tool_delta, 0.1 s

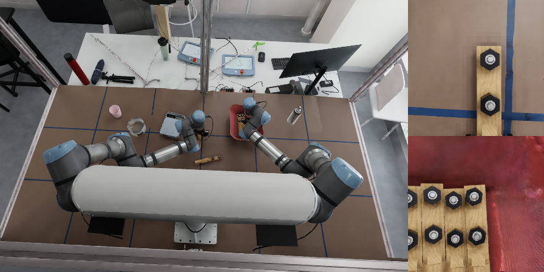R 377 1551 815, 24 97 0, 97 -24 -1, 38. L -10 1587 729, 0 100 0, 100 0 -1, 42. Camera 1609, 1 91 42, 100 -2 0

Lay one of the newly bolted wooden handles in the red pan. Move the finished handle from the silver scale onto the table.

R500499476500500500504 L498499465500500500501
